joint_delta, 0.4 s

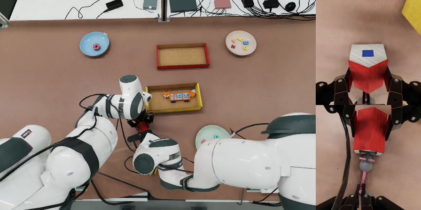R joints 99 36 -13 -112 -15 150 82, 69 105 21, 26 7 -96, 33 -94 2, 6. L joints 56 -38 -115 -137 -70 118 -21, 172 125 36, -36 -8 -93, 23 -97 0, 52. Camera -12 26 938, 33 2 -94, -1 -100 -2

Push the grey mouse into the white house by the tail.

R495500496495497508497494 L504499499500498499501460
